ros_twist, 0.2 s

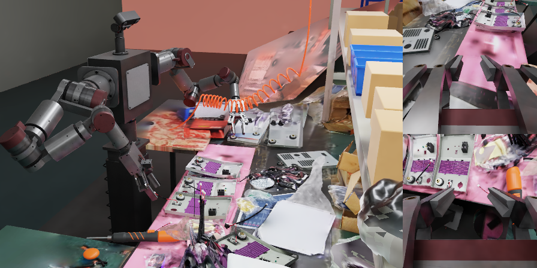R 309 -430 126, 40 27 -87, 29 -94 -16, 64. L 401 368 95, 31 -73 -60, -92 -39 0, 36. Camera 937 -1679 855, -32 88 -34, 94 34 0

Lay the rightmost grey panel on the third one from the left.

right_twist: {linear: {x: -0.026, y: 0.064, z: -0.043}, angular: {x: 0.87, y: -0.05, z: -0.71}}
right_gripper: {position: 0.055}
left_twist: {linear: {x: 0.000, y: 0.000, z: 0.000}, angular: {x: 0.00, y: 0.00, z: 0.00}}
left_gripper: {position: 0.038}
